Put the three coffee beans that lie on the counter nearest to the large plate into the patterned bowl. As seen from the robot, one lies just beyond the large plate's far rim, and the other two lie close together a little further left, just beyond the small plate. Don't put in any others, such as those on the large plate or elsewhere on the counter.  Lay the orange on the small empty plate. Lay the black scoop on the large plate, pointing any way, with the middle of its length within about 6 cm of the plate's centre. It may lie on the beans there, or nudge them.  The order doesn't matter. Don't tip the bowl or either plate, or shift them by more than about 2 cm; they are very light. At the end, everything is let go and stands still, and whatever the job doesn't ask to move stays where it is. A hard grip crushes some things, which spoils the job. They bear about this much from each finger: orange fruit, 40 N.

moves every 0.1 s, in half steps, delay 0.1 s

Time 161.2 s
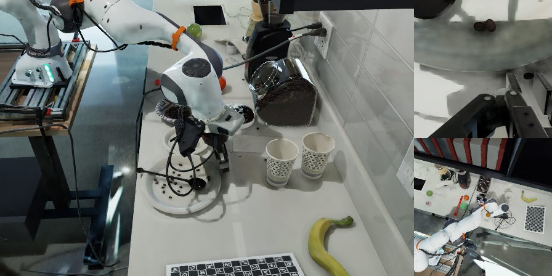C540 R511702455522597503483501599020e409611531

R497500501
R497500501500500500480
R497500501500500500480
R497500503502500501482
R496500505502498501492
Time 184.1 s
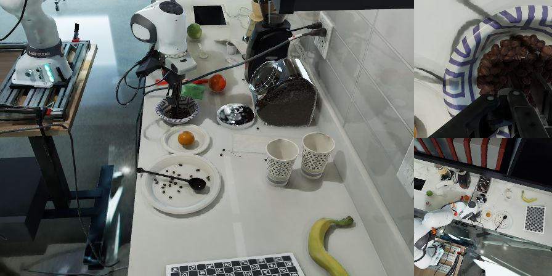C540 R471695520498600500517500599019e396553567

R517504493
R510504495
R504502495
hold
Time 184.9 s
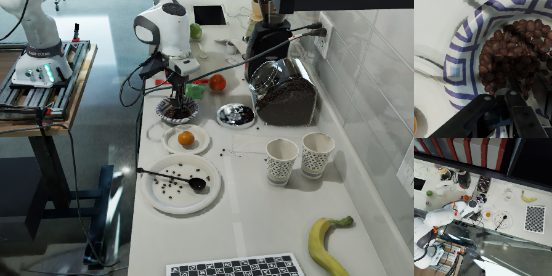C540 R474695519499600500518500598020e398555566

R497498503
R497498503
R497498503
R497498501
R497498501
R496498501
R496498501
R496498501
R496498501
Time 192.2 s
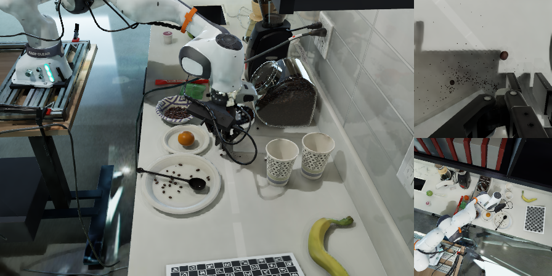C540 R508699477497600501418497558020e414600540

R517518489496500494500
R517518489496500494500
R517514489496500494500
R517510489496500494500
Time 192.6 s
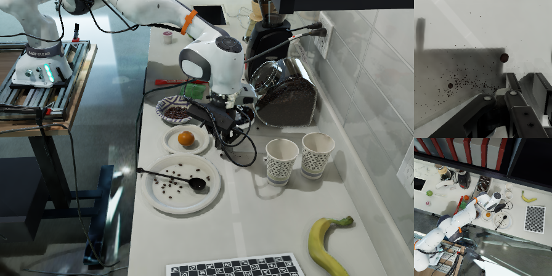C540 R508701477497600501418497558020e414601540

R517510489496500494500
R517510489496500494500
R517510489498500495500
R512510491
R508510494
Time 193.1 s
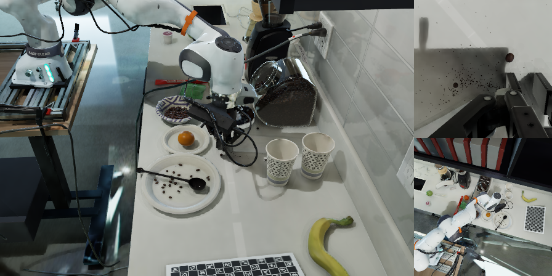C540 R509701476499600500418499558020e414601540

R506510496
R503510499
R500510500
R497510503
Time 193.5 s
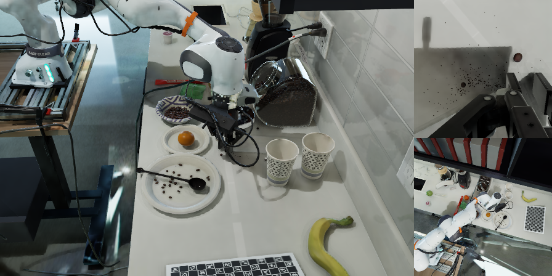C540 R510701475500600499418500558020e415603540

R495510502
R494510504
R494510504
R494508504
R494510504
R494510504
R494500504
R494490504
R497484501
R503476499
R506476494
R511478493
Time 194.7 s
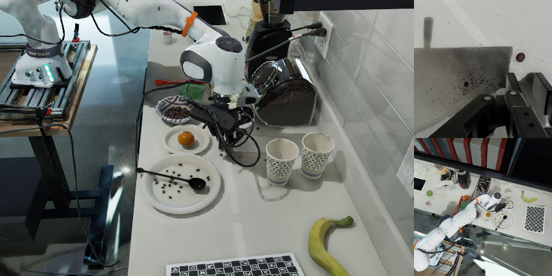C540 R511701475500600499418501558020e415604540

R512478491
R508480494
R505480498e501518498
R500480500e500504500
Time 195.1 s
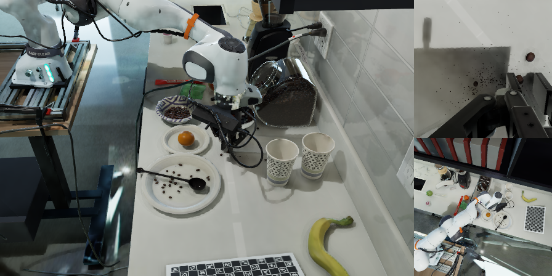C540 R513701473500600499418501558020e415609539

R497478501
R497476503
R494474504e500484500
R497478503e499482502
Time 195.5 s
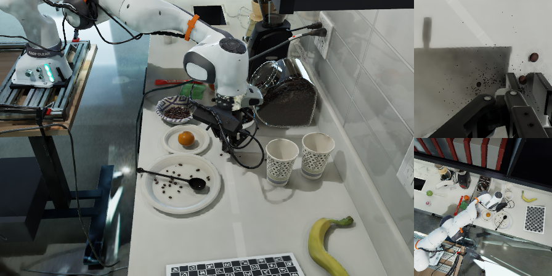C540 R513700473500600499418501558020e415611539

R497484503
R497492503e499482502
R497498503e499482502
R497500503e499482502
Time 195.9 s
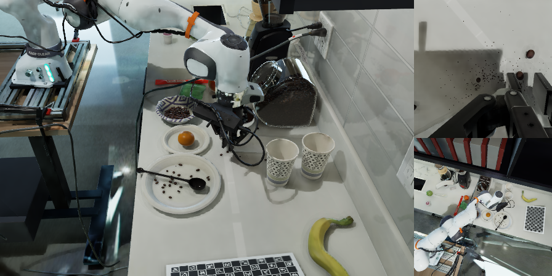C540 R513698473500600500419500558020e415611539

Re499482502
hold
hold
R497500503
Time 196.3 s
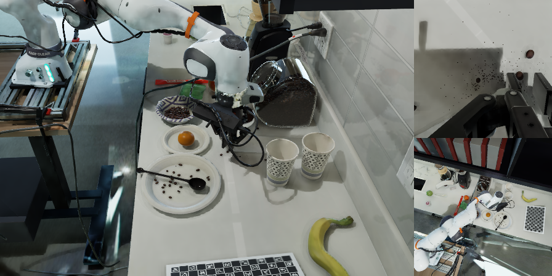C540 R513698473500600500419500558020e415611539

R499500504
R499498504
Re499482502
hold
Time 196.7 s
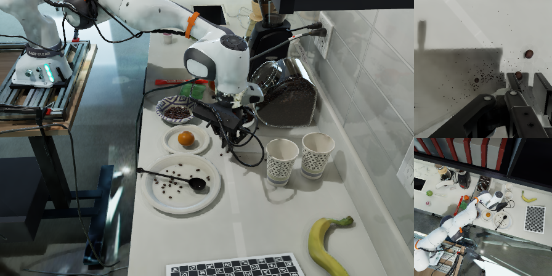C540 R513698474499600500418499558020e416611539

hold
hold
hold
hold
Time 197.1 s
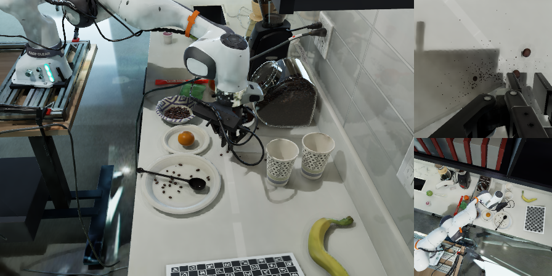C540 R513698474499600500418499558020e416610540

R501502498
R503502497
R503502497
R503502497e498494499
R504506495
R504514495499500497500
R503514497e500502500
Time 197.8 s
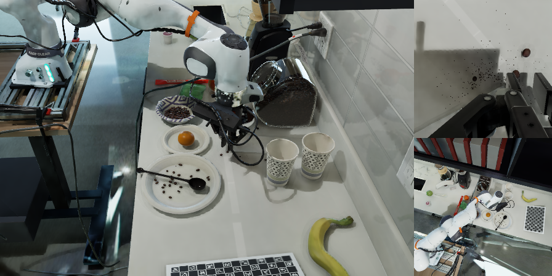C540 R513698474499600500418499558020e415610540

R501518496
R501518496
R503514497
R505510498e500504500
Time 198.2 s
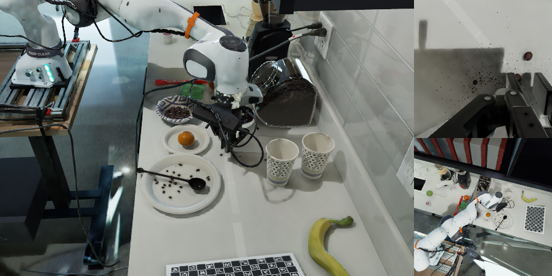C540 R512699474499600500418500558020e415610540

R505510498e500504500
R505510498e500504500
R505510498e500504500
R505510498e500504500
R505508498e500502500
R507506498e500502500
R507502498e500500500
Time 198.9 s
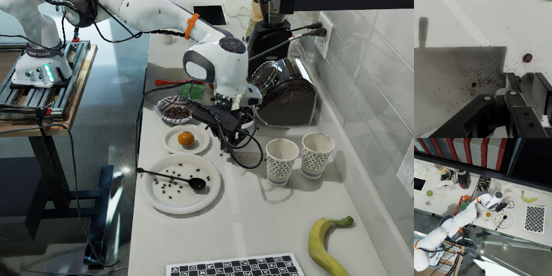C540 R512700474499600500418499558020e415610539

R507500498e500498500
R505498498e500494500
Re500492500
Re500488500
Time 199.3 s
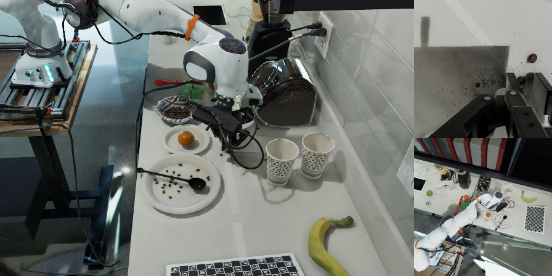C540 R513701473500600500418501558020e416612539

Re500486500
R497500503e500484500
R497500503e500484500
R497500503e500482500
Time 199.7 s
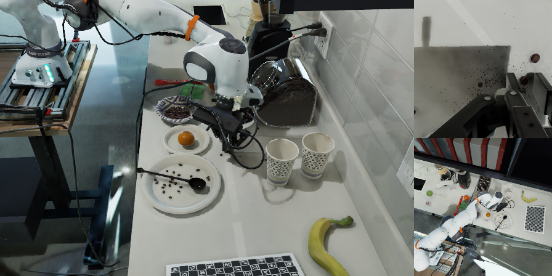C540 R513701473501600499418501558020e416612539

R497500503e500482500
R497500503e500482500
R497502503e499484502
R497504503e499486502
R499506504e499488502
R499506502e500490500
R499508502e500490500
R499508502e500490500
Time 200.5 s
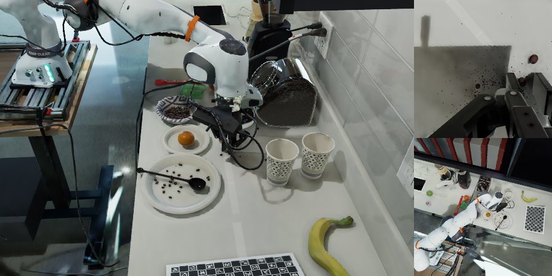C540 R513702473500600500418500558020e416613539

R500504500e500490500
Re500488500
Re500488500
Re500488500
Re500488500
Re500486500
R501500498498500499480e500486500
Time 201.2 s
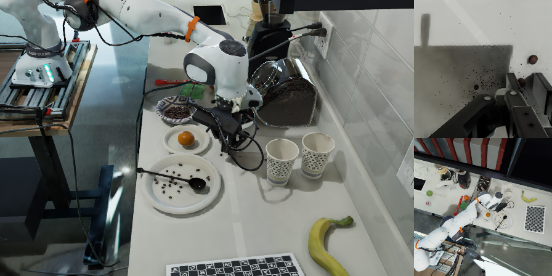C540 R513702473500600500418500558020e416613539

R501500498498500499480e500486500
R501500498498500499483
R501500498498500499493
R501500498498500499493
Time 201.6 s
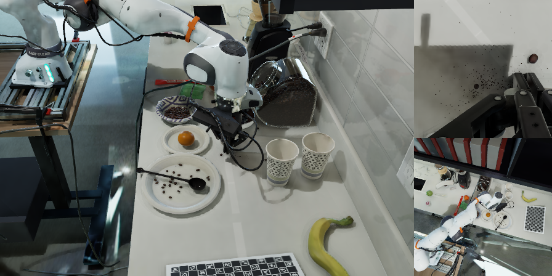C540 R513702474500600500418500558007e416613539

R501500498498500499493
hold
hold
hold
